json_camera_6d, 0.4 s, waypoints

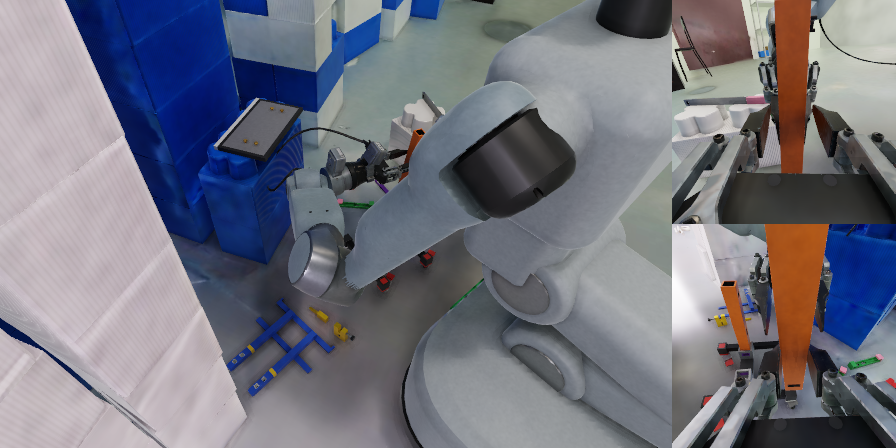R 198 -156 1128, -83 55 8, -44 -73 53, 24. L 194 -172 1101, 90 -30 33, 44 73 -52, 43. Camera 1000, 0 -67 -75
{"right": {"position": [0.198, -0.156, 1.128], "rotation": [-0.351, -0.401, -0.846, -0.436, -0.729, 0.527], "gripper": 0.024}, "left": {"position": [0.194, -0.172, 1.101], "rotation": [0.088, -0.610, -0.787, 0.437, 0.734, -0.520], "gripper": 0.043}}

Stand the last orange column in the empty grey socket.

{"right": {"position": [0.198, -0.156, 1.126], "rotation": [-0.351, -0.401, -0.846, -0.437, -0.729, 0.527], "gripper": 0.000}, "left": {"position": [0.184, -0.168, 1.098], "rotation": [0.086, -0.610, -0.788, 0.436, 0.734, -0.521], "gripper": 0.044}}
